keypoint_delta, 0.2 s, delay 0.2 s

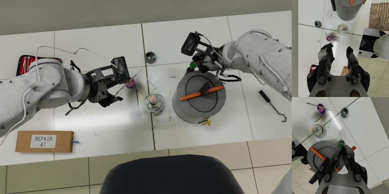R 182 786 337, -44 87 24, 47 0 88, 0. L -94 714 207, 53 83 17, 29 1 -96, 39. Camera 993, 0 97 26, 100 0 0

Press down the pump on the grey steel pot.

R500519500499499500499499500 L499504499499501493497502502
